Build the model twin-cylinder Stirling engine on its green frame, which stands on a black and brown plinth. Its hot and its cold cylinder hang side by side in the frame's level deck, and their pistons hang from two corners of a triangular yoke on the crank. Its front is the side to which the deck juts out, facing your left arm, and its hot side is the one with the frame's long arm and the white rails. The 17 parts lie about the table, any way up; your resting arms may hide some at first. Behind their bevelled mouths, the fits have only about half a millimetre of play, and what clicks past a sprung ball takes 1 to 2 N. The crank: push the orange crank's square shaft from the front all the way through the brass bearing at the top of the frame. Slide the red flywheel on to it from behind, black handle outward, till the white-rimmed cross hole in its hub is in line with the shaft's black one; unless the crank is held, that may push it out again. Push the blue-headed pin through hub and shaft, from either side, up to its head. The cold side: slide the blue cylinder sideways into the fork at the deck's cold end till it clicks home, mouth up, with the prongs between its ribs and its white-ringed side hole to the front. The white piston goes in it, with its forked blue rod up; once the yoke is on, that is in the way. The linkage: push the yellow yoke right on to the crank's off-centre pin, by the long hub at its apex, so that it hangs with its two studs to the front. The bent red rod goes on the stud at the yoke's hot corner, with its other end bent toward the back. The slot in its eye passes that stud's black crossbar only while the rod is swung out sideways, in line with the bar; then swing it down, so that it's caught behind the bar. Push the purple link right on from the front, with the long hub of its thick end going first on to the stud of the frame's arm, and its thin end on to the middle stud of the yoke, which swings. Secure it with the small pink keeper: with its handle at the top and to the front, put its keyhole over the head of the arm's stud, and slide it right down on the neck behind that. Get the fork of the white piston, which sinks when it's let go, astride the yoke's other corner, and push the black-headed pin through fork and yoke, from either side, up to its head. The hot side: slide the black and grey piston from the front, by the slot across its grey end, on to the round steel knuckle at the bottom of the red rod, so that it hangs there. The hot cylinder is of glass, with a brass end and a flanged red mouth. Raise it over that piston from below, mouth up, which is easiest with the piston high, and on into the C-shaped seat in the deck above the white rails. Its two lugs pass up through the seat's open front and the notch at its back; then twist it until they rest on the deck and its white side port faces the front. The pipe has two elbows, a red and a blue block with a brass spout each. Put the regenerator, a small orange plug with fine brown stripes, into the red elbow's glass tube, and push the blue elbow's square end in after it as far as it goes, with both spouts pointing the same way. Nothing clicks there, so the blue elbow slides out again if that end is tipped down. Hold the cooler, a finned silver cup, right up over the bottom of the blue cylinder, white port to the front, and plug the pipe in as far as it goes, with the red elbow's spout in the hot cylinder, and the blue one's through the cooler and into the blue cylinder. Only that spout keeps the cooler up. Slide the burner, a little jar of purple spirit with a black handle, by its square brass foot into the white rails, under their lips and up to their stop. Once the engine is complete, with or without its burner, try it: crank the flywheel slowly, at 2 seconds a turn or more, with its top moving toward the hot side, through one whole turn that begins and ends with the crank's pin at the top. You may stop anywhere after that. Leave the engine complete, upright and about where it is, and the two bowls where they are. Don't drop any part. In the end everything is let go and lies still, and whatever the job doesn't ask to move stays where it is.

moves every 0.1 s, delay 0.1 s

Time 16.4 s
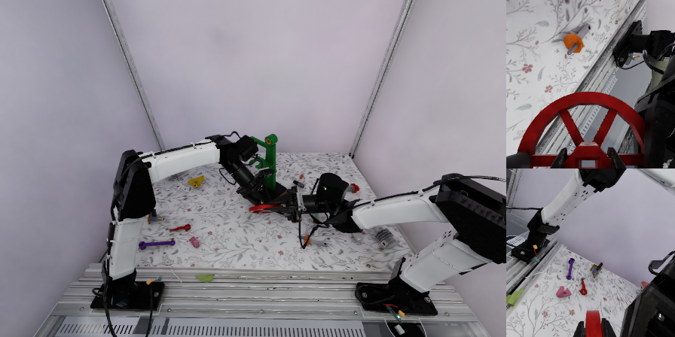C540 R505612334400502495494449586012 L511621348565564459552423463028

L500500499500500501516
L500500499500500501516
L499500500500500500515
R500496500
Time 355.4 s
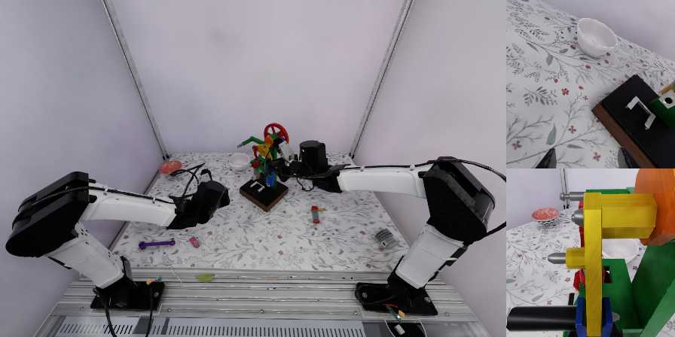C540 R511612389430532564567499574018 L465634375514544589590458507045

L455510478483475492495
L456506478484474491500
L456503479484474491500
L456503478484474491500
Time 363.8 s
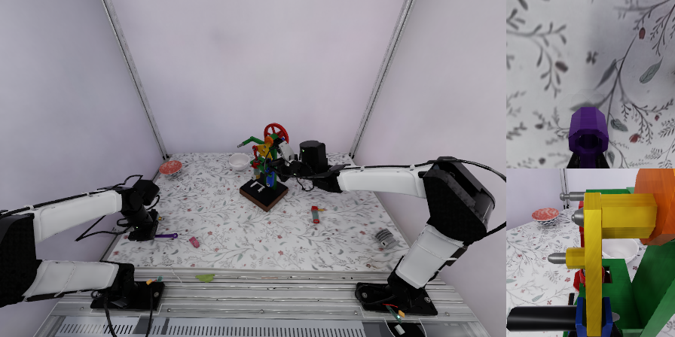C540 R511612389430532564567499574018 L403657340491599514492485599010

L535476524514506491491
L537473529517507490491
L535473531517506490491
L538470534519507489491
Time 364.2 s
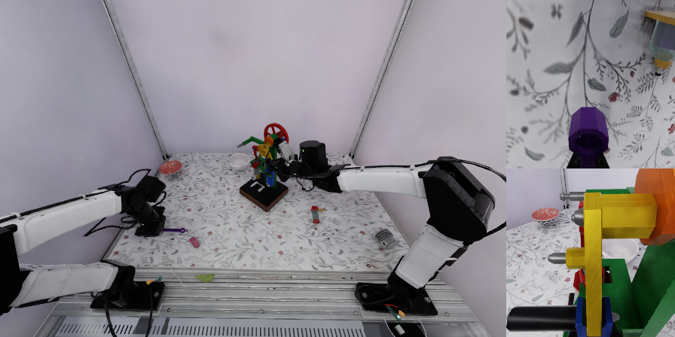C540 R511612389430532564567499574018 L412652344497597525500475597010

L540468536520508489491
L538470533519507489491
L539467535521508489491
L541464537522508488491
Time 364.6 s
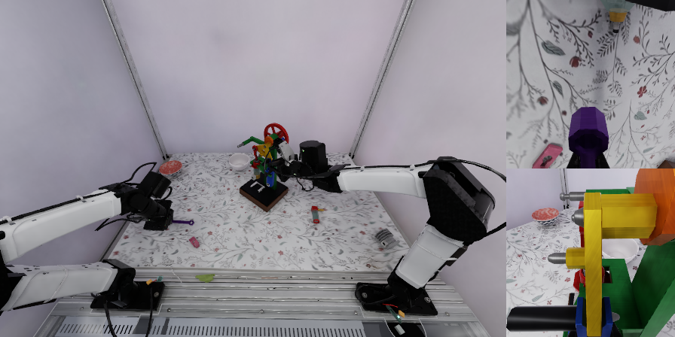C540 R511612389430532564567499574018 L420648351505592538505462592010

L539465535521508489491
L541462537522508489491
L542460539523509488491
L539461537522508489491
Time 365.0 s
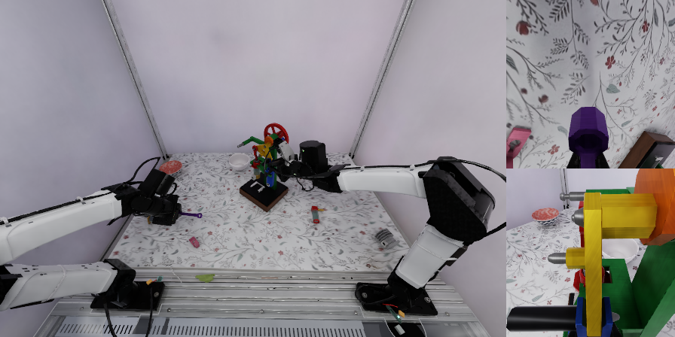C540 R511612389430532564567499574018 L428643357514586550510449585010

L540459538523508489491
L543458538524510489491
L540460536522510490491
L542457537524510490491
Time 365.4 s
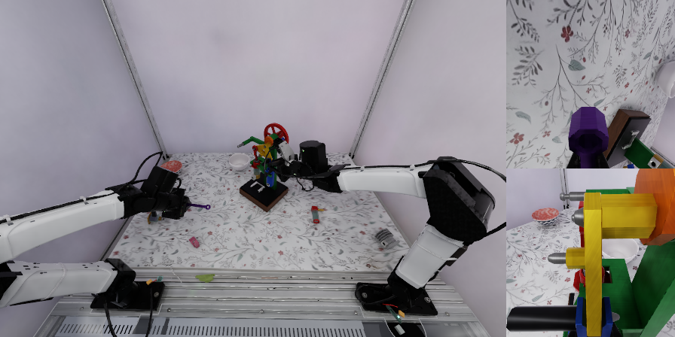C540 R511612389430532564567499574018 L437637363523576561511436576010

L544455538525511490491
L543455535524511490491
L544453536525512489491
L546449537526512488491
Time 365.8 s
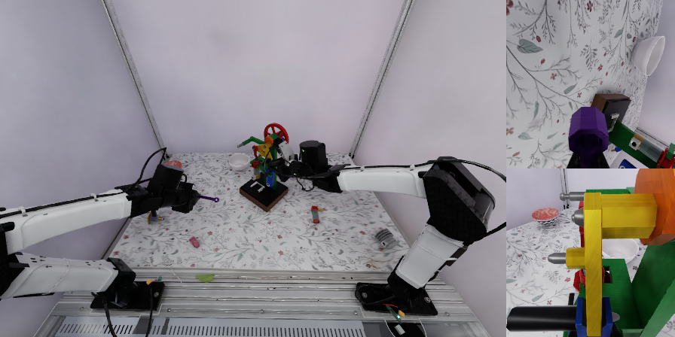C540 R511612389430532564567499574018 L445633370531566569513425565010

L545450533525512489491
L548447533526513488491
L549444533527514488491
L545446530526513488491
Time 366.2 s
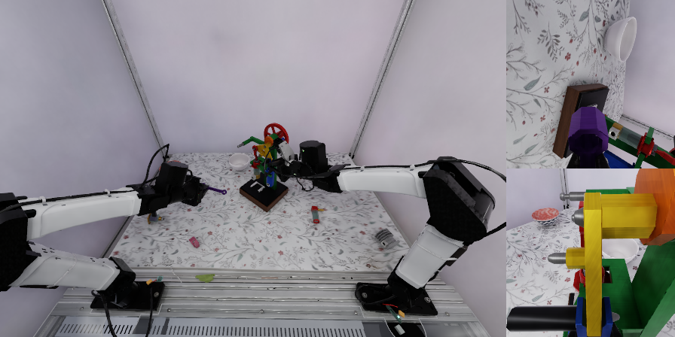C540 R511612389430532564567499574018 L453628378539553575514416553010

L547444530527514488491
L548442529528514487491
L546443526526513488491
L547441526527514487491
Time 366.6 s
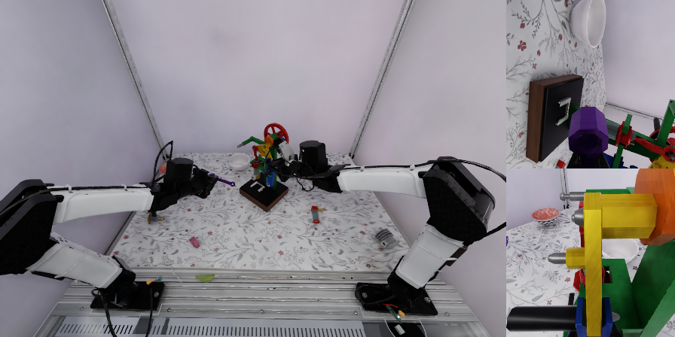C540 R511612389430532564567499574018 L462623386548540578513409539010

L545441523527514488491
L543441522527514488491
L534448515523511490491
L537444517526513489491
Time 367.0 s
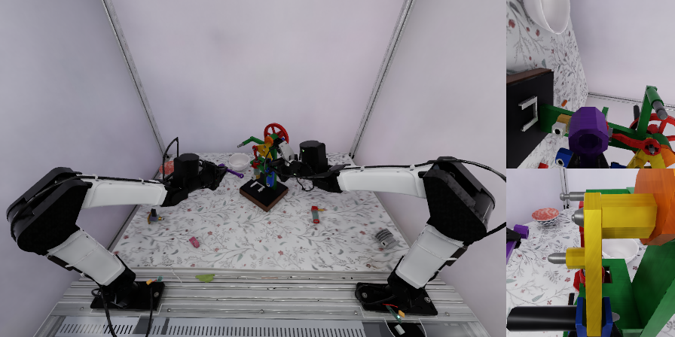C540 R511612389430532564567499574018 L471617393556526579510403524010

L542440522529514488491
L538445519526513489491
L527453510521510491491
L515458500516507493491
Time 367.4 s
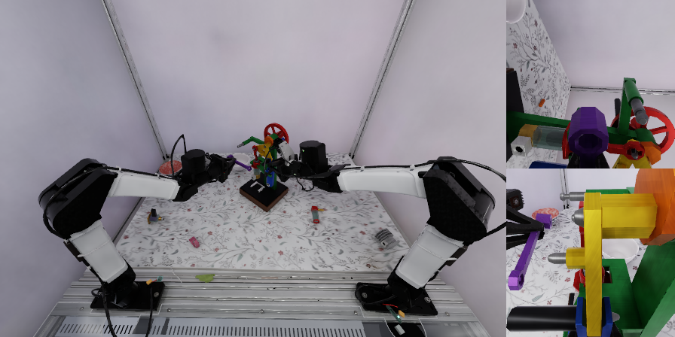C540 R511612389430532564567499574018 L479612399563512577506401511010

L511459499514506493491
L511463499513505494491
L510464499512505494491
L509468499511504494491
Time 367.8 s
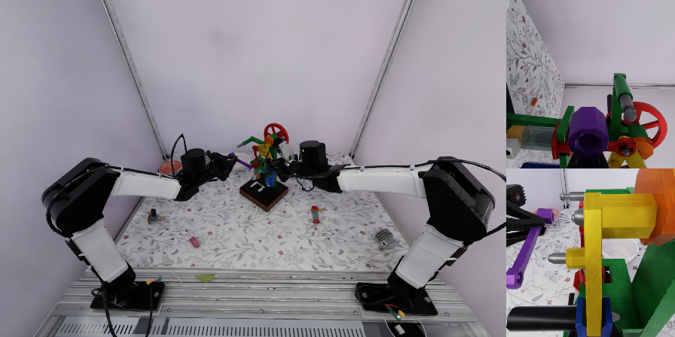C540 R511612389430532564567499574018 L481608399565507576504400506010

L506478499508503496491
L504489499505502498491
L502497499
L501502500
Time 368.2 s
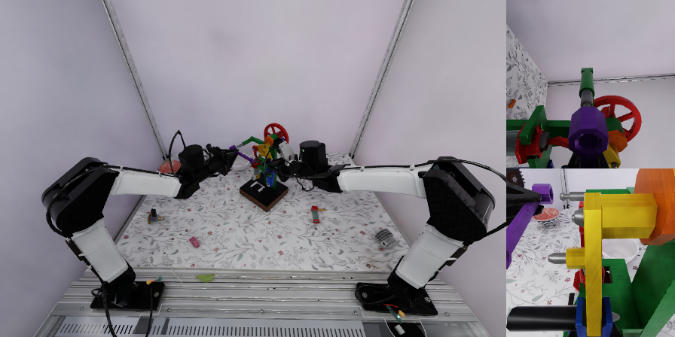C540 R511612389430532564567499574018 L482601399567497574500400497010

L501504500
L500505501
L500505500
L500504500
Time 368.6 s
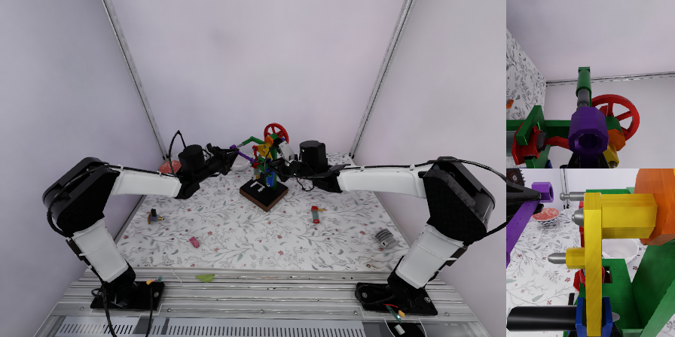C540 R511612389430532564567499574018 L483601399568497574500400496010

L500503500
L500503500
L499503501
L499503501
R500500499501500501500 L502503502
R501499499502500502500 L505502502500500500491
R501499499502500502500 L505501502
R502498499503500503500 L505500503
R502498498504500503500 L505497504
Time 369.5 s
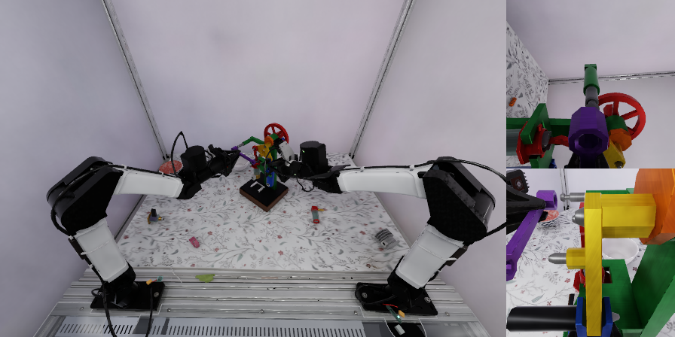C540 R511612389430531564567499574018 L484602399568498573500400497010

R502497497505500504500 L503496504
R502497497505500504500 L502495503
R502497498504500503500 L500495502
R501497498502500502500 L499494502
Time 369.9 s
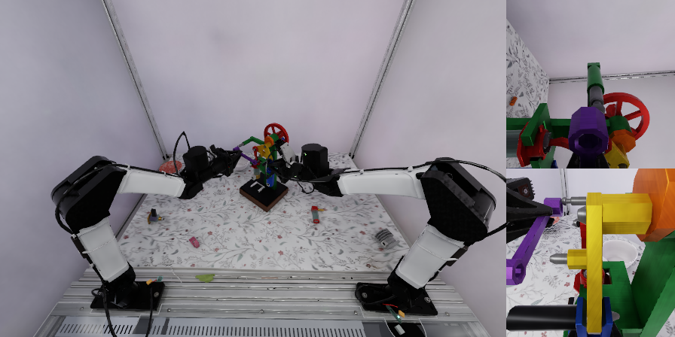C540 R512612389429527565567498574018 L486603400569498573501400497010

R501497498 L500494502
R501497498 L500494502
R501497499 L499494501
R501497499 L499496501
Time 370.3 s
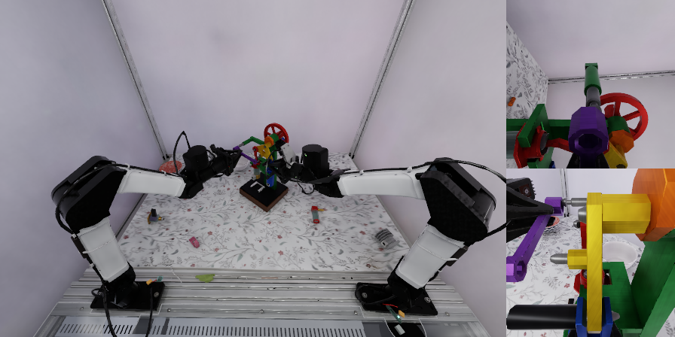C540 R512612388429526565567498574018 L486603400569498573500400497010

R501498499 L499496501
R501498499 L499496501
R501498499 L499496501
R500498499 L499496501
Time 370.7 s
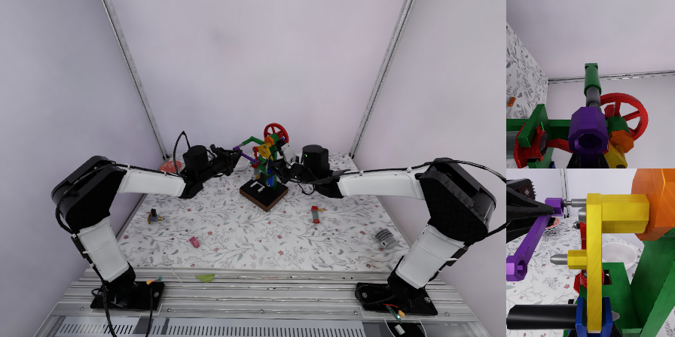C540 R512612388429525566567498574018 L486602400569498573500400497010

R500498499 L499497500
R500498499 L499497500
R500498499 L500497500
R500498499
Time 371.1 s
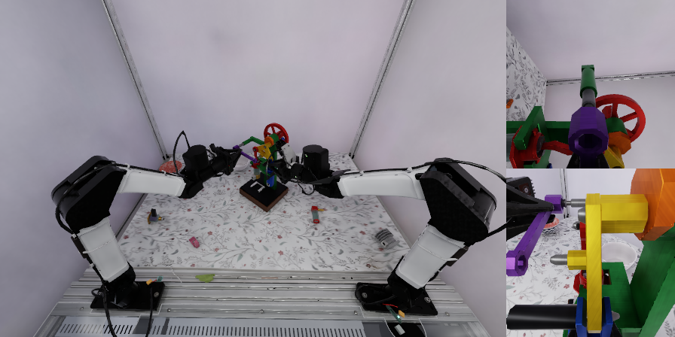C540 R512612388429525566567498574018 L486601400568497573500400496010

R500498499 L500502499
L500503499
L500503499
L499503500
L497503501499499501491
L497503501
L497503501
L497503501
L497503501
L498503501
L498503501
L499503500
L499503500
L499503499
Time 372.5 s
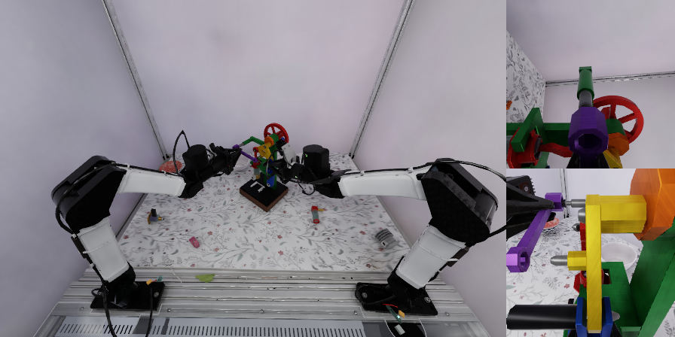C540 R512612388429525566568498574018 L485601401568496574500400495010

L499502499
hold
hold
hold
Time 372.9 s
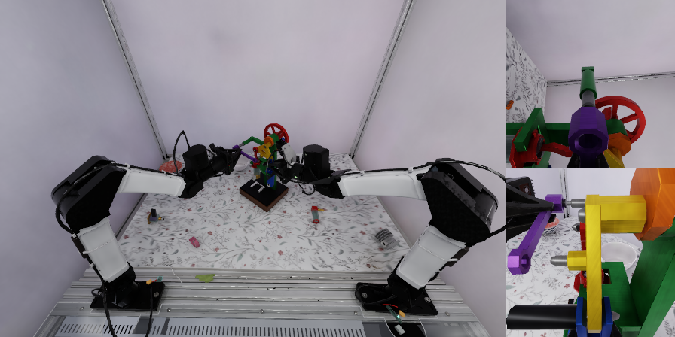C540 R512612388429525566568498574018 L485602401568497574500400496010

hold
L502501500
L505501500500502500491
L506500502
L506500504
L506500504
L506500504
L505499504
L505499504
L505499504
L505499504
L505499504
L504500502
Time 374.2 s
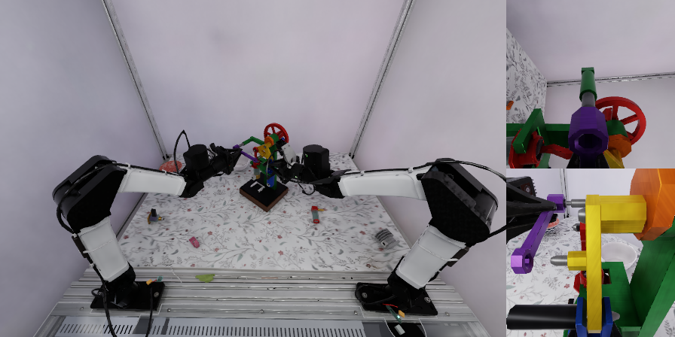C540 R512612388429525566568498574018 L486601401568497574500400496010

L503501501
hold
hold
hold
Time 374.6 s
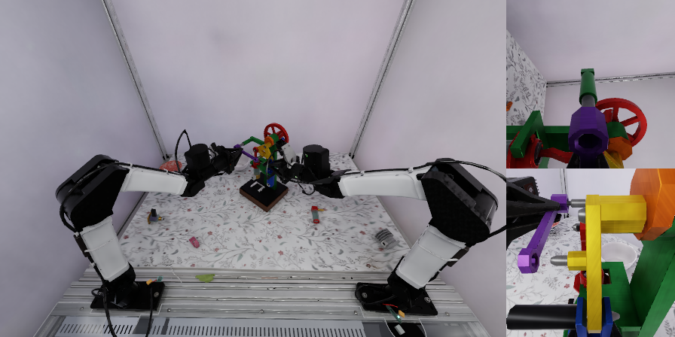C540 R512612388429525566568498574018 L486602402568497574500400496010

hold
L503500501
L506500504
L507500507
L508500508
L505501505
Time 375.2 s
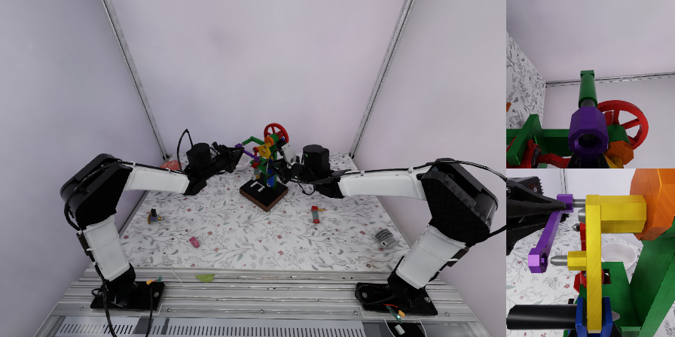C540 R512612388429525566568498574018 L488601404568497573500400496010

L505501504
L505501504
L505501504
L505501505
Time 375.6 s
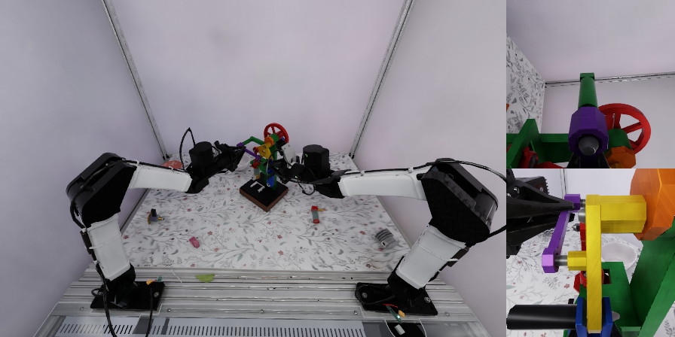C540 R512612388429525566568498574018 L489601405568497573500400496010

L505500505
L505501504
L503501503
L502501502
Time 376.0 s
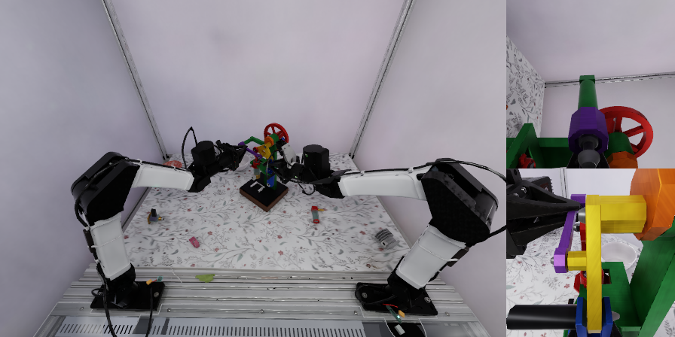C540 R512612388429525566568498574018 L491601407569497573500400496010

L502500502
L502501502
L502501502
L502501502
L502500502
L502501502
L502501502
L502501502
L502501502
L502501502
L502501502
R500500501500500500529 L500500502500499500509
R500499501500500500529 L498500501
R503498498500500500520 L498500501500500500540
